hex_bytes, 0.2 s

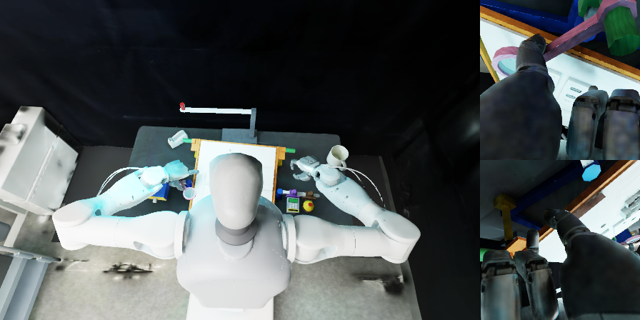R 266 1135 546, -27 95 14, 13 18 -98, 20, tips -44 -82 197, -42 -110 198, -24 -78 97, -3 -79 92, 16 -86 81. L -248 1160 513, 10 99 13, 61 -17 77, 87, tips -58 51 196, -58 154 196, -24 80 99, -4 81 93, 14 86 82. Camera 1281, 1 88 47, 100 -1 0

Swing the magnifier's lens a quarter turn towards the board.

78EAB083E77F7B66B5FFF84F7877C08328A87B38008008008008008008008008007F1920815800800800108800800800800800800800800800800800800800800800
